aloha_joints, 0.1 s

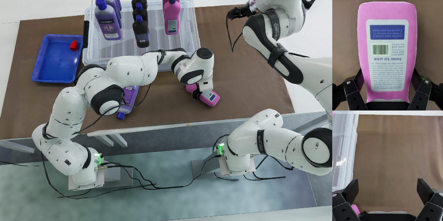R joints 28 -41 -22 -134 -21 125 15, 479 -405 377, 50 4 -87, 3 -100 -2, 88. L joints -51 42 -22 -84 10 127 64, 295 -261 10, -9 -10 -99, -73 69 0, 80. Camera -195 -29 1110, 35 -2 -94, -9 -100 -1
[-0.887, 0.731, -0.391, -1.465, 0.168, 2.213, 1.113, 0.91, 0.496, -0.718, -0.385, -2.342, -0.360, 2.185, 0.253, 1.00]

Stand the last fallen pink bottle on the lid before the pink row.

[-0.887, 0.731, -0.391, -1.465, 0.168, 2.213, 1.113, 0.46, 0.496, -0.718, -0.385, -2.342, -0.360, 2.185, 0.253, 1.00]
